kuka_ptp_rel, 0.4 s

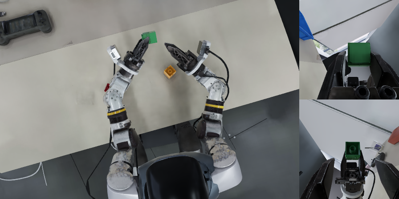R joints -36 -4 -32 18 60 54 37, 385 -74 181, 65 67 36, 49 0 -87, 61. L joints -48 -2 20 27 -59 42 -29, 420 -8 200, 65 -66 37, -49 1 87, 32. Camera 158 26 960, 10 -1 -99, -20 -98 -1

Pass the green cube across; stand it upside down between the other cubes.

R: PTP_REL {A1 0.12, A2 -0.10, A3 0.22, A4 0.05, A5 0.13, A6 -0.16, A7 0.05}
R: GRIP(62.0)
L: PTP_REL {A1 -0.30, A2 0.29, A3 -0.03, A4 0.52, A5 -0.08, A6 -0.11, A7 -0.18}
L: GRIP(0.0)
